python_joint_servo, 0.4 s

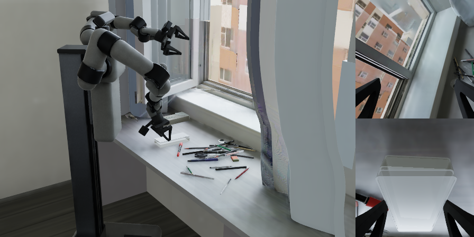R joints -66 6 -109 -106 -68 -5 -60, 234 118 36, 32 15 -94, -57 82 -7, 67. L joints -140 99 -113 -144 70 34 12, 316 175 474, 93 -14 -34, -34 -70 -63, 89. Camera 469 -1758 822, -9 94 -34, 100 9 0
right.servo_j([-1.151, 0.112, -1.908, -1.856, -1.186, -0.084, -1.047])
right.gripper.move(0.067)
left.servo_j([-2.443, 1.730, -1.968, -2.521, 1.215, 0.587, 0.201])
left.gripper.move(0.089)

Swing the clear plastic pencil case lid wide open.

right.servo_j([-1.194, -0.089, -1.942, -1.818, -1.132, -0.147, -1.337])
right.gripper.move(0.062)
